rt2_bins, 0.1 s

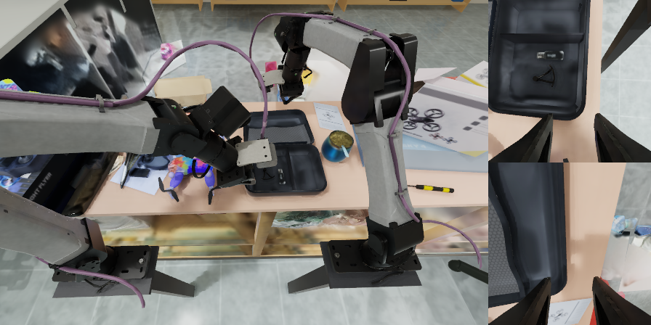R 495 -162 93, 21 0 -98, 98 6 21, 36. L 173 -27 123, 10 -55 -83, -100 -7 -7, 35. Camera -87 -1 558, 56 -2 -83, -3 -100 1

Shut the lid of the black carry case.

0 128 128 128 128 128 128 151 128 128 128 128 127 129 156
